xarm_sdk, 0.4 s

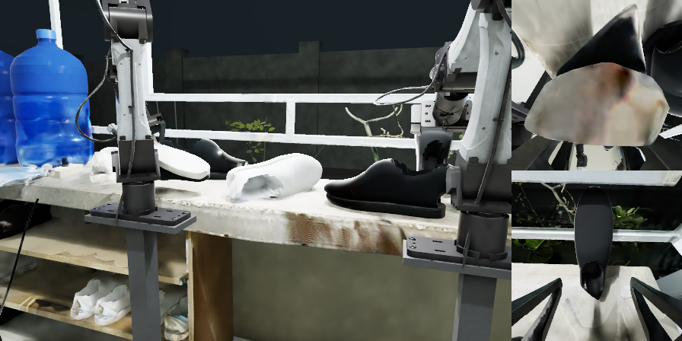R 409 -269 163, 87 1 -50, 2 -100 2, 95. L 245 435 102, 11 -34 -93, 98 -13 16, 53. Camera -623 -182 241, 92 35 -18, 35 -94 0
right.set_servo_cartesian([408.8, -269.3, 163.2, 178.0, -59.9, 3.1])
right.set_gripper_position(820)
left.set_servo_cartesian([245.3, 435.0, 102.2, 170.2, 18.6, 79.3])
left.set_gripper_position(458)

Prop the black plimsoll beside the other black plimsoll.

right.set_servo_cartesian([408.9, -269.3, 163.3, 178.0, -59.9, 3.1])
left.set_servo_cartesian([254.0, 440.9, 149.7, 167.0, 15.4, 78.3])
left.set_gripper_position(99)
